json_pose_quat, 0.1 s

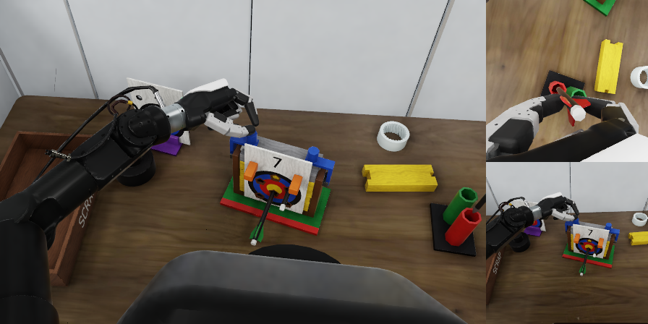R 437 -390 223, 9 37 -93, 97 19 17, 7, tips -5 130 177, -4 155 174, -14 122 115, -33 124 111, -52 128 109. L 558 19 195, -30 -88 -36, 94 -33 2, 5, tips 9 132 174, 7 155 172, 17 123 114, 36 124 110, 55 128 108. Camera -3 21 815, 61 2 -79, 4 -100 0
{"right": {"position": [0.437, -0.390, 0.223], "rotation": [0.082, -0.612, -0.767, -0.173], "gripper": 0.007, "thumb": [-0.005, 0.130, 0.177], "index": [-0.004, 0.155, 0.174], "middle": [-0.014, 0.122, 0.115], "ring": [-0.033, 0.124, 0.111], "little": [-0.052, 0.128, 0.109]}, "left": {"position": [0.558, 0.019, 0.195], "rotation": [0.335, 0.676, 0.473, -0.454], "gripper": 0.005, "thumb": [0.009, 0.132, 0.174], "index": [0.007, 0.155, 0.172], "middle": [0.017, 0.123, 0.114], "ring": [0.036, 0.124, 0.110], "little": [0.055, 0.128, 0.108]}}

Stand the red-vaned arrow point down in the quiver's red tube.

{"right": {"position": [0.436, -0.390, 0.209], "rotation": [0.083, -0.610, -0.769, -0.173], "gripper": 0.000}, "left": {"rotation": [0.335, 0.677, 0.473, -0.453], "gripper": 0.003, "index": [0.007, 0.156, 0.172]}}
